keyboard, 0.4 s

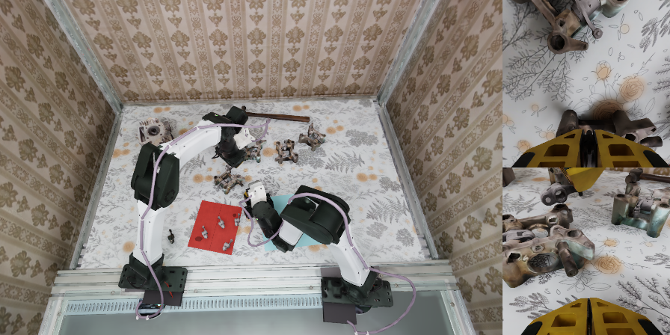R -29 917 457, -39 31 86, 91 1 41, 0. L -80 868 555, 12 98 12, 70 0 -71, 6. Camera 946, -2 85 52, 100 3 0

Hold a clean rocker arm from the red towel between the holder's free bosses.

R> a5 f2 w4 L> d2 f8 s7 k1 j1 x6
